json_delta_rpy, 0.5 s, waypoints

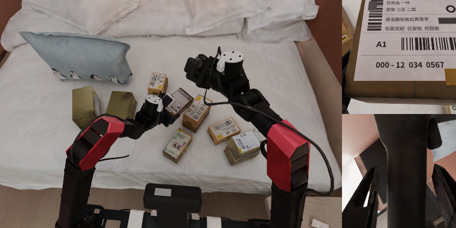R 507 -48 430, 81 51 -27, -50 37 -79, 44. L 465 46 195, 71 -44 -55, -61 -78 -16, 84. Camera 3 -6 919, 52 6 -85, 8 -100 -2

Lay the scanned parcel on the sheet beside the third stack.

{"right": {"position": {"x": -0.2, "y": 0.2, "z": 0.2}, "grip": 0.00}, "left": {"position": {"x": 14.2, "y": -22.0, "z": 4.4}, "rotation": {"roll": -5.3, "pitch": -2.9, "yaw": 2.8}, "grip": 0.43}}
